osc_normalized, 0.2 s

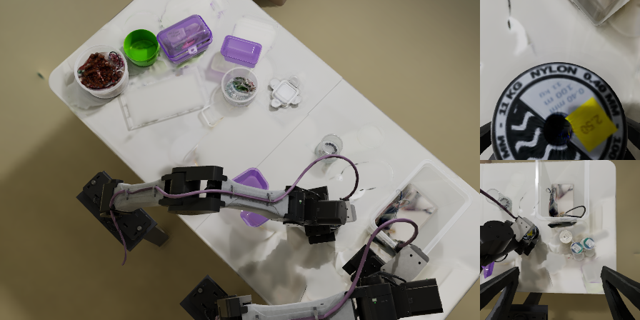R 298 -368 307, 44 3 -90, 1 -100 -3, 90. L 366 -217 16, 37 -29 -88, -64 -77 -1, 89. Camera 73 -186 1379, 18 17 -97, 69 -72 0

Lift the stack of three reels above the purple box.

[0.000, 0.000, 0.000, 0.000, 0.000, 0.000, -1.00, -0.001, -0.001, 0.003, 0.000, 0.000, 0.000, -1.00]
